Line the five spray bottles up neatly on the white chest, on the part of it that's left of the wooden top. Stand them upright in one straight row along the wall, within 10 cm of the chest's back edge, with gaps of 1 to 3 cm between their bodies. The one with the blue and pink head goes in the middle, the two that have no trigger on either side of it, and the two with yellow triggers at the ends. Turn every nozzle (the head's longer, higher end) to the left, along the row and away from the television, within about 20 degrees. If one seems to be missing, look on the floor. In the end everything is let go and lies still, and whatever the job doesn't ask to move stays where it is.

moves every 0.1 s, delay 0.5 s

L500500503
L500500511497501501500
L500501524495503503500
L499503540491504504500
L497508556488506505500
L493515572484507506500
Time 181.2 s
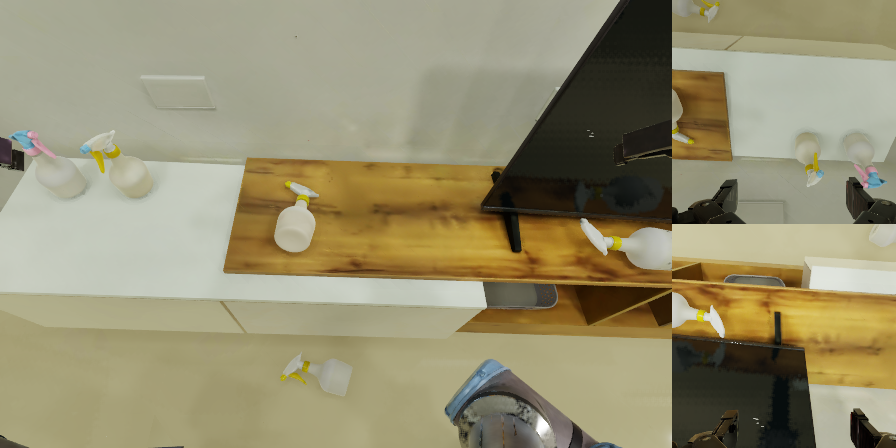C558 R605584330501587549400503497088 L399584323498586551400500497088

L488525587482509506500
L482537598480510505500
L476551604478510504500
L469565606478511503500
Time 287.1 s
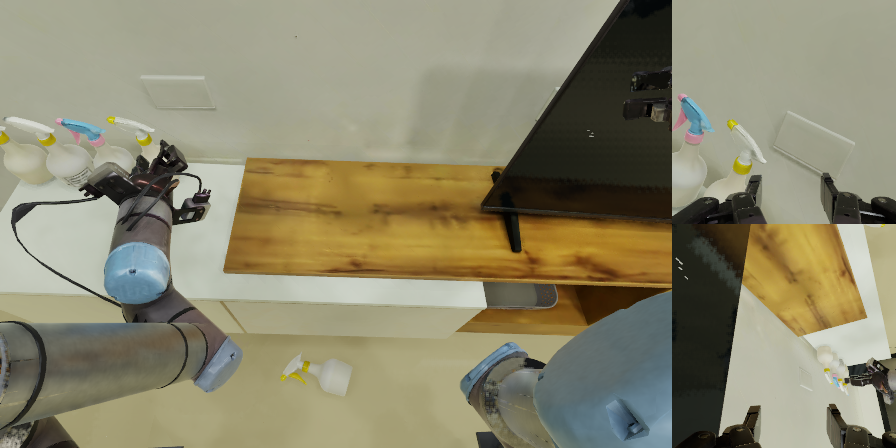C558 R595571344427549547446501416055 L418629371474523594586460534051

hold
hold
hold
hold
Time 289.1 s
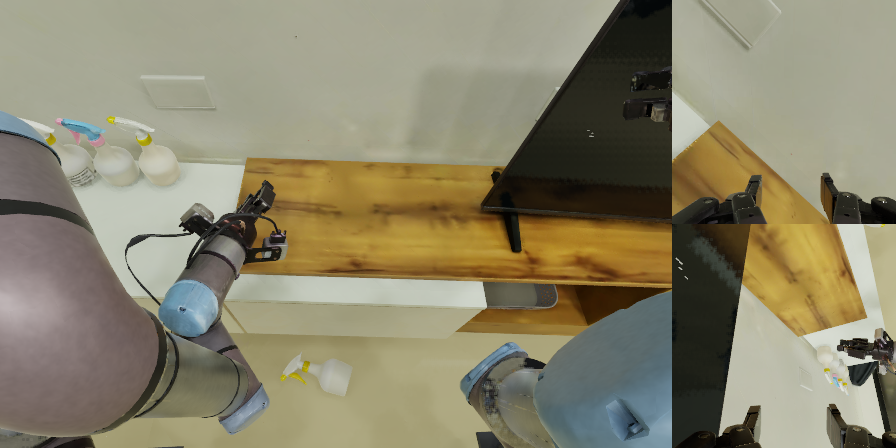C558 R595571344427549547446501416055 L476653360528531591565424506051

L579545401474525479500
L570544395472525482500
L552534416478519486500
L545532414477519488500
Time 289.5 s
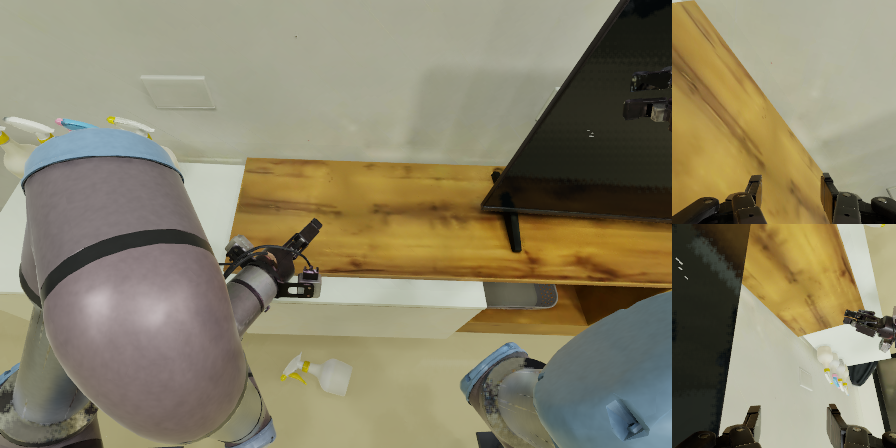C558 R595571344427549547446501416055 L500665343553535577549413506051

L535527423480516491500
L526521437483513493500
L517515455488509495500
L510509472493505497500
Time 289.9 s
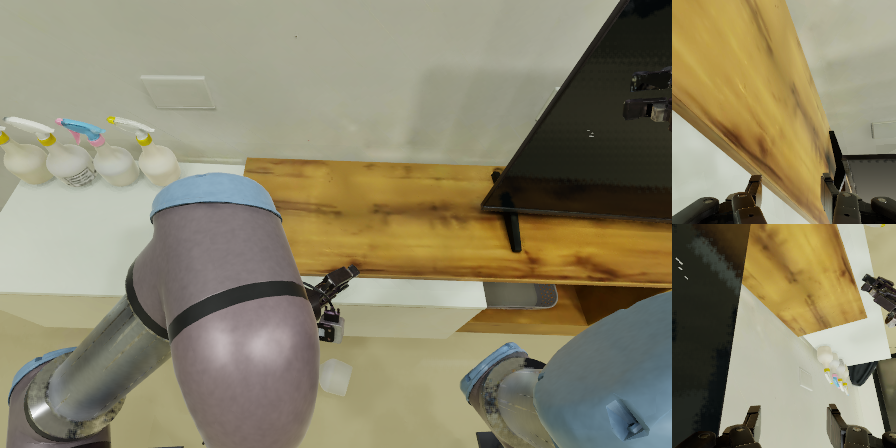C558 R595571344427549547446501416055 L520676320573539556535408517051

L505505485496503499500
L503502493
L502501496
L501500498
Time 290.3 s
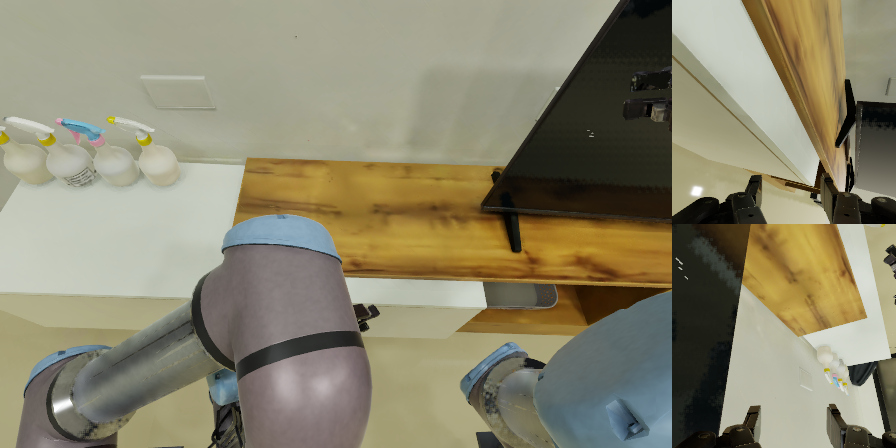C558 R595571344427549547446501416055 L527681304582540542532409526051

hold
hold
hold
hold
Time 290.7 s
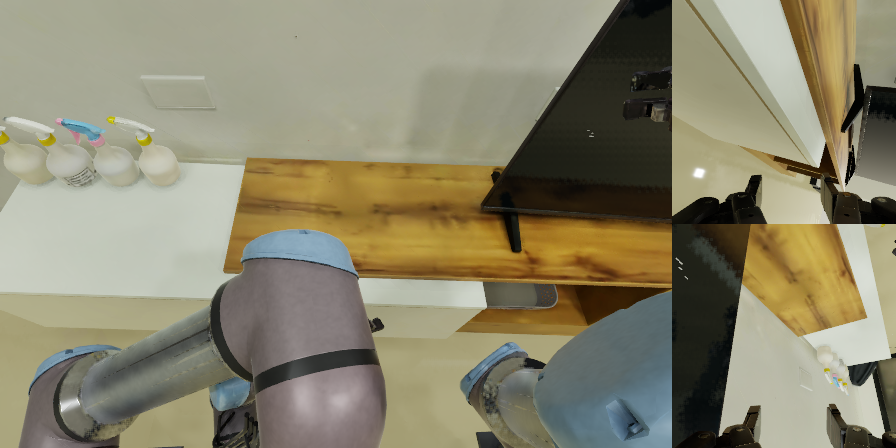C558 R595571344427549547446501416055 L529683299584541537531410529051

hold
hold
L499508501498499501500
L497529502493497505500
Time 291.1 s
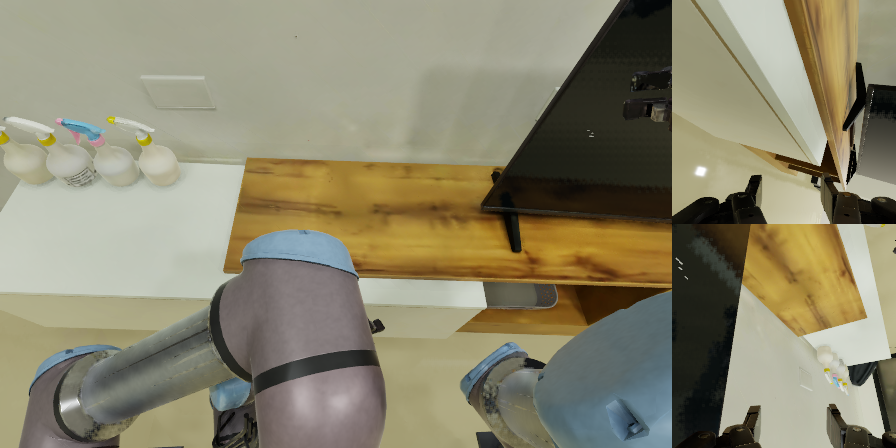C558 R595571344427549547446501416055 L529683299584541536531410529051

L493560504486493510500
L485596505478488517500
L473629505471482523500
L475609504476485520500
L461626502473480523500
L446637498471476526500
L453611498477480521500
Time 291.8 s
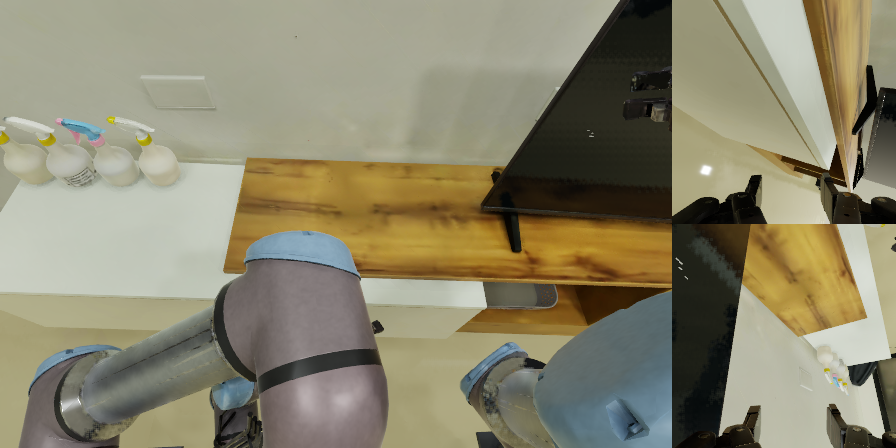C558 R595571344427549547446501416055 L528691299580548536535414537051

L439620494475476524500
L428620490476473525500
L440595491481478520500
L435592489482477521500
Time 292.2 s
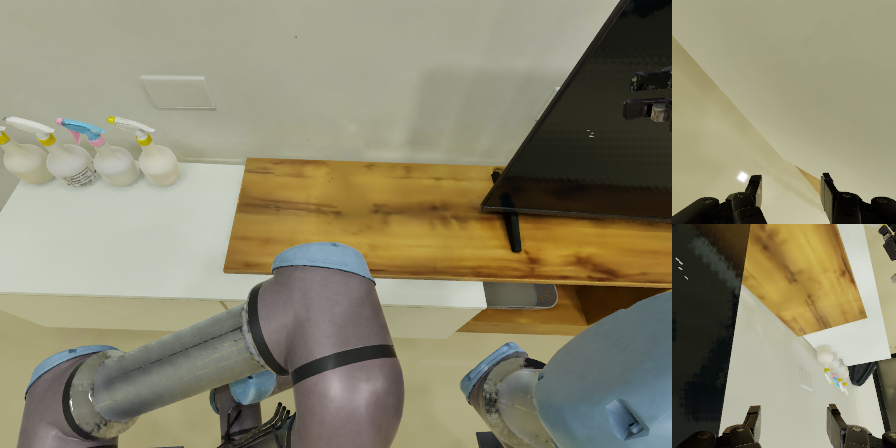C558 R595571344427549547446501416055 L521721300564569533542432560051

L437580488485479519500
L446565490488482516500
L460546492492487511500
L475528495495492507500
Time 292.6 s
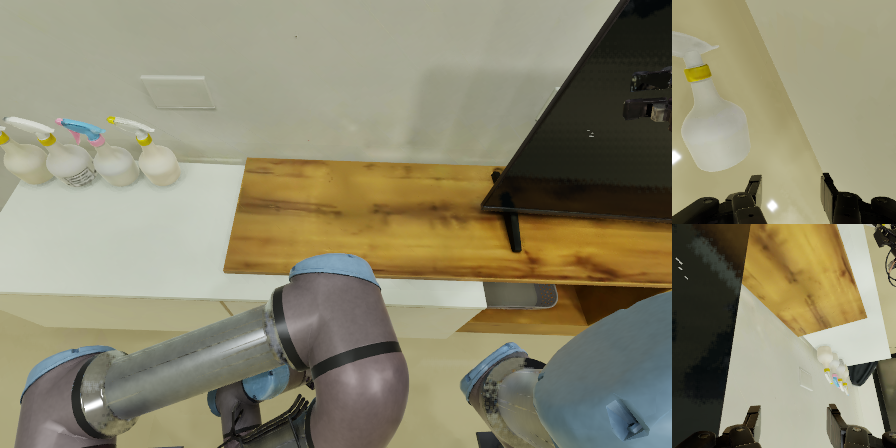C558 R595571344427549547446501416055 L507749299542586527539455581051

L486515497497496504500
L493508499499498502500
L496505499
L497503500
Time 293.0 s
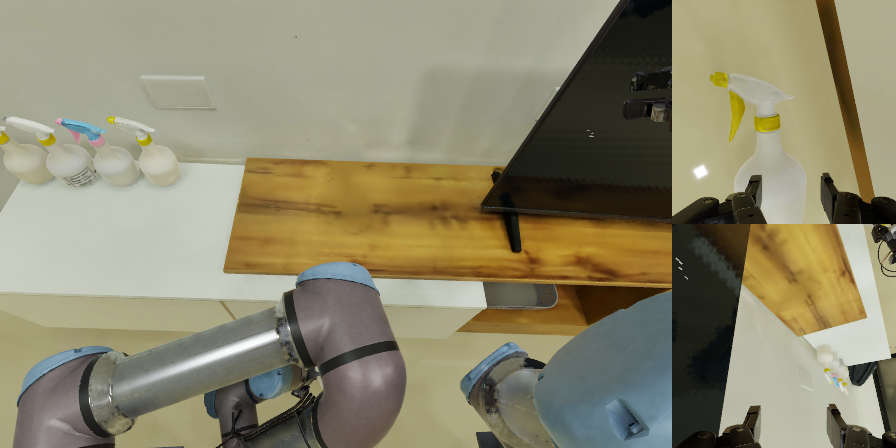C558 R595571344427549547446501416055 L495765296527594523531469590051

L498502500
hold
hold
hold
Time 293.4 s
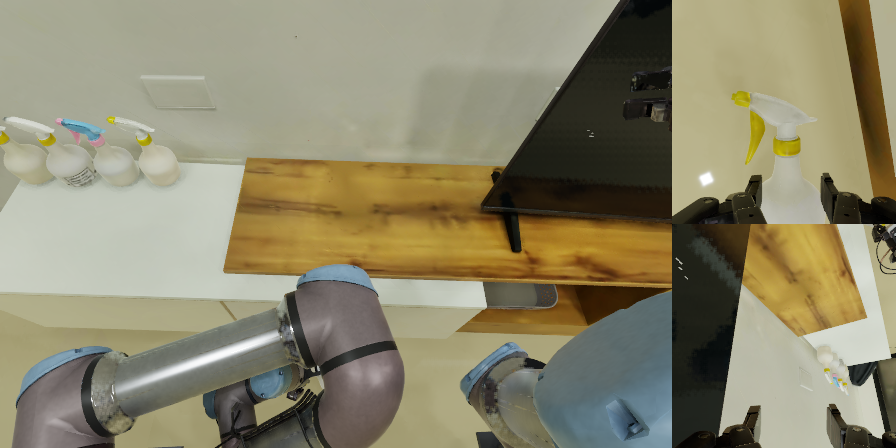C558 R595571344427549547446501416055 L490770295522595521528473592051

hold
hold
L502505501500500500489
L503511503500500500489
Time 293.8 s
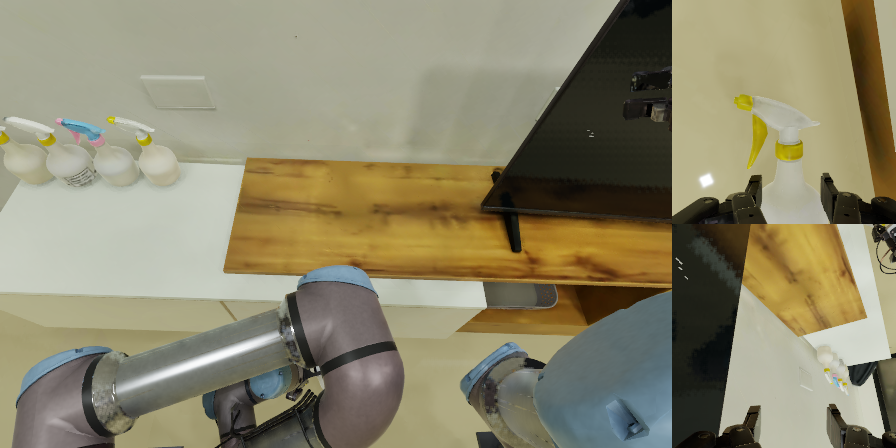C558 R595571344427549547446501416055 L490771295521595521528473592051

L503516504499500500489
L503519504
L502520504
L502520504
L502518504
L501517504
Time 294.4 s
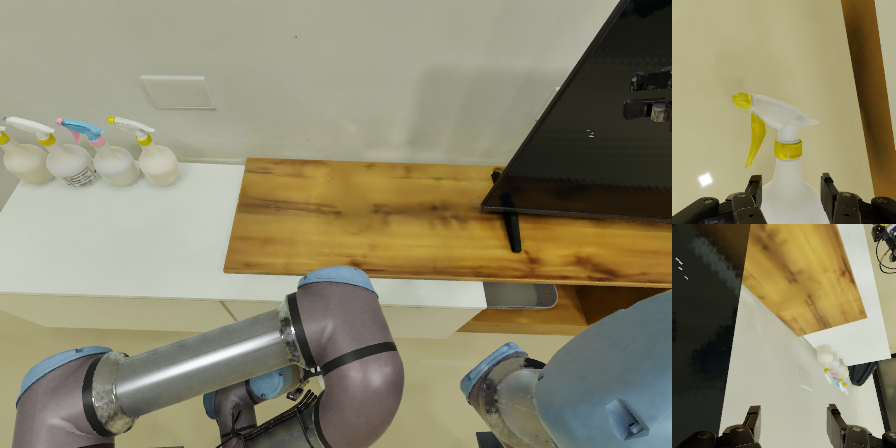C558 R595571344427549547446501416055 L490772296521595521528473592043

L501515503
L501514503
L501512502
L500511502
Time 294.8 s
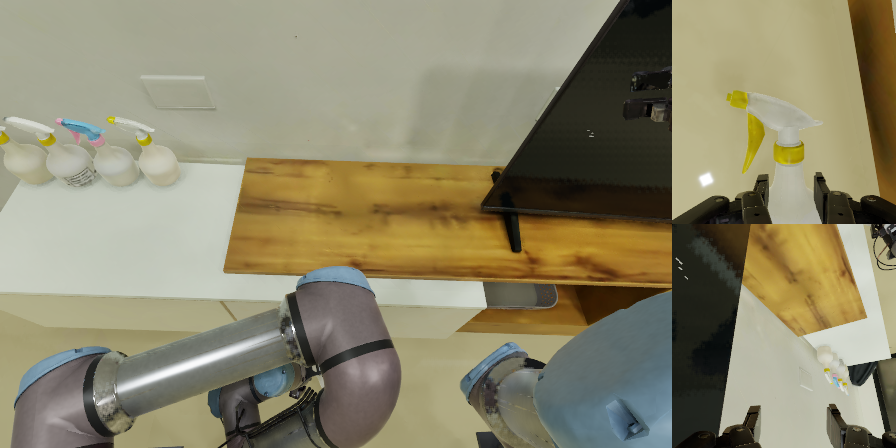C558 R595571344427549547446501416055 L491777297522595521528474592040

L500510502
L500509502
L500508502
L500508502
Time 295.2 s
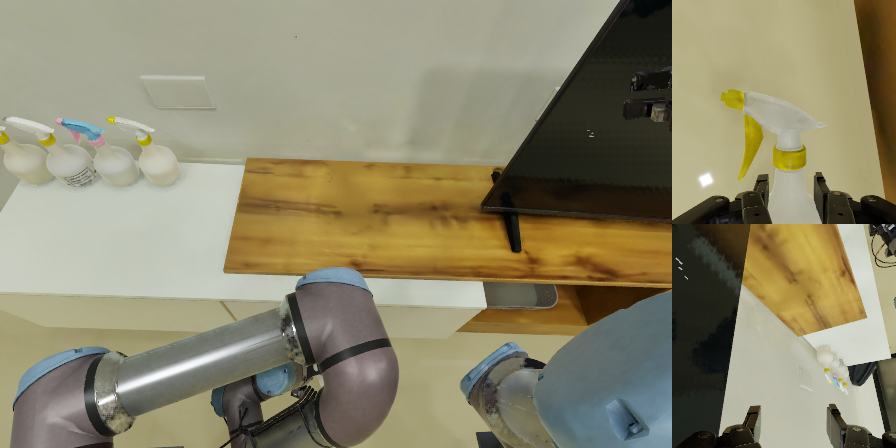C558 R595571344427549547446501416055 L492780297522595521528474592040

L500507501
L500506501
L500506501
L499505501
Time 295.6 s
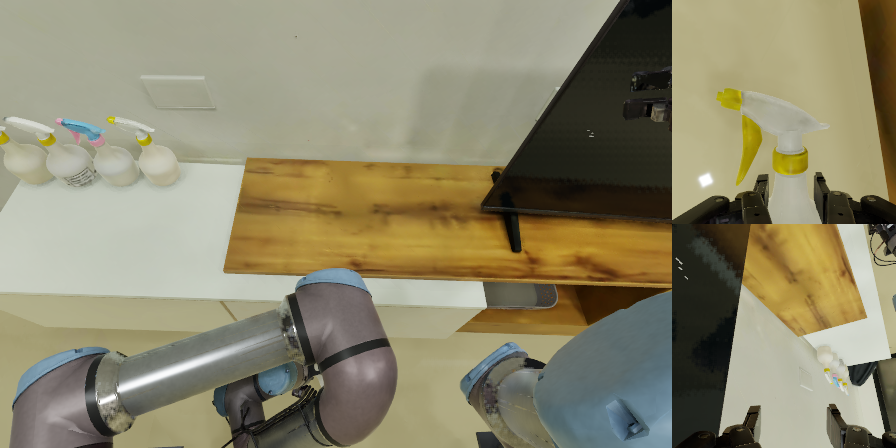C558 R595571344427549547446501416055 L492783298522595521528474592040

L499505501
L499505501
L499505501
L499505501
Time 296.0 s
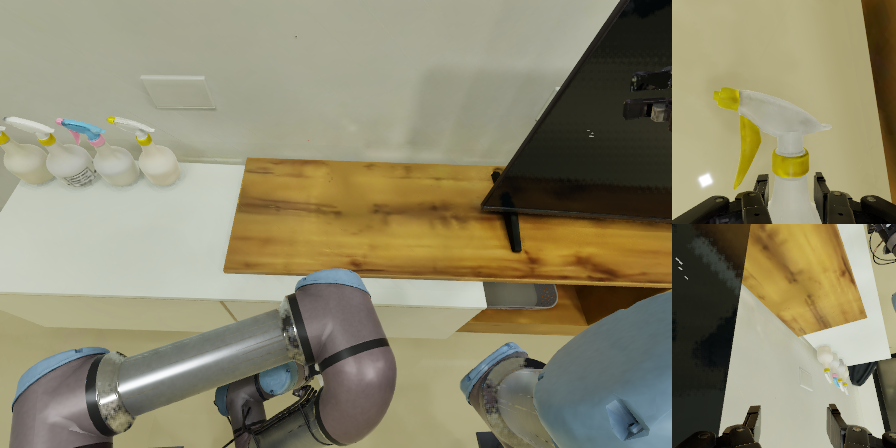C558 R595571344427549547446501416055 L493784298522595521528474592040

L500505501
L500505501
L500505501
L499505501
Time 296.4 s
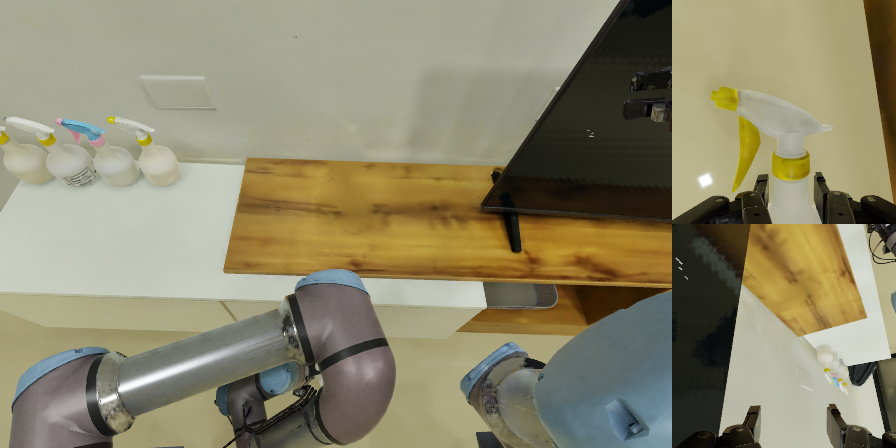C558 R595571344427549547446501416055 L493785298522595521528474592040

L499504501
L499503501
L499502500
L499502500
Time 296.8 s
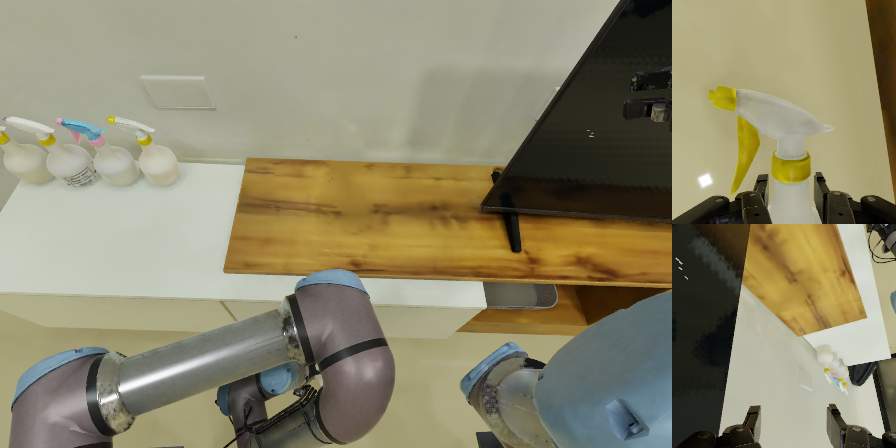C558 R595571344427549547446501416055 L493786299522595521528474592040

hold
hold
hold
hold
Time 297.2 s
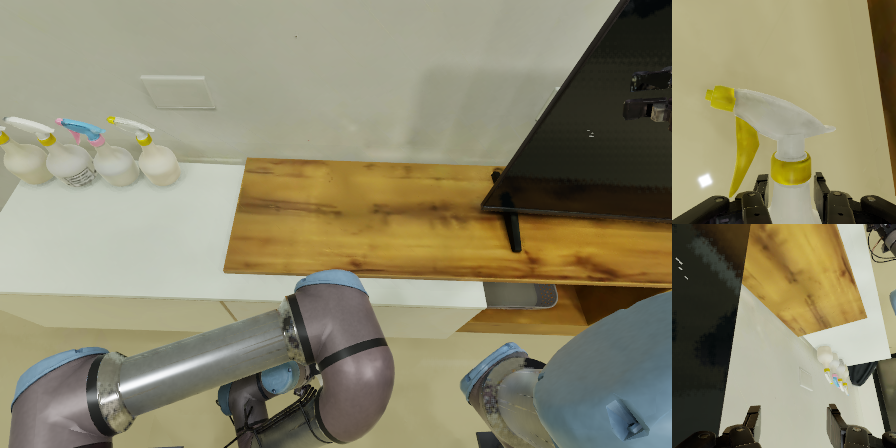C558 R595571344427549547446501416055 L493787299521596521528474592040

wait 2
L500500500500500499460
L500500500500500499460
L500499500500500499460
hold
L501499500500500500468
L500500500500500500470
L500500500500500500470
